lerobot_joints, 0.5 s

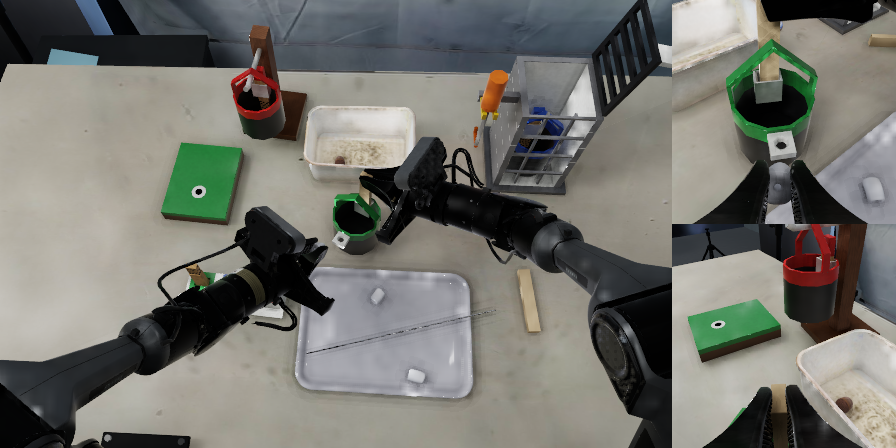R joints 19 114 -60 -63 -46 41, 414 -5 150, 47 83 -32, 87 -49 0, 7. L joints -33 90 -31 19 -21 -16, 316 71 115, 65 -53 -54, -63 -78 1, 13. Camera -3 4 850, 44 5 -90, 5 -100 -3
{"right_j1.pos": 19.5, "right_j2.pos": 114.3, "right_j3.pos": -60.3, "right_j4.pos": -62.6, "right_j5.pos": -46.2, "right_j6.pos": 40.7, "right_grip.pos": 7, "left_j1.pos": -33.5, "left_j2.pos": 90.0, "left_j3.pos": -31.1, "left_j4.pos": 19.3, "left_j5.pos": -21.3, "left_j6.pos": -15.7, "left_grip.pos": 13}

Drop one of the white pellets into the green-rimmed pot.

{"right_j1.pos": 20.0, "right_j2.pos": 121.0, "right_j3.pos": -58.4, "right_j4.pos": -55.9, "right_j5.pos": -49.4, "right_j6.pos": 31.2, "right_grip.pos": 0, "left_j1.pos": -33.4, "left_j2.pos": 89.2, "left_j3.pos": -31.9, "left_j4.pos": 18.7, "left_j5.pos": -22.2, "left_j6.pos": -15.2, "left_grip.pos": 8}
